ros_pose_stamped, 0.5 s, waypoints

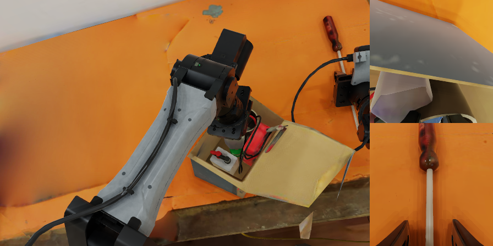R 441 -348 13, 81 -9 -58, -10 -99 0, 39. L 349 -69 112, -1 -24 -97, 89 -44 10, 17. Camera 151 -35 713, 35 13 -93, -17 -96 -20
right_pose: {position: {x: 0.4413, y: -0.3481, z: 0.0131}, orientation: {x: 0.887, y: -0.045, z: 0.459, w: 0.025}}
right_gripper: {position: 0.0385}
left_pose: {position: {x: 0.3487, y: -0.0691, z: 0.1123}, orientation: {x: 0.845, y: 0.520, z: -0.067, w: 0.100}}
left_gripper: {position: 0.0166}

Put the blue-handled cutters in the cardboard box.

right_pose: {position: {x: 0.4394, y: -0.3471, z: 0.0102}, orientation: {x: 0.890, y: -0.045, z: 0.453, w: 0.023}}
right_gripper: {position: 0.0386}
left_pose: {position: {x: 0.3458, y: -0.0655, z: 0.1146}, orientation: {x: 0.845, y: 0.522, z: -0.065, w: 0.097}}
left_gripper: {position: 0.0000}
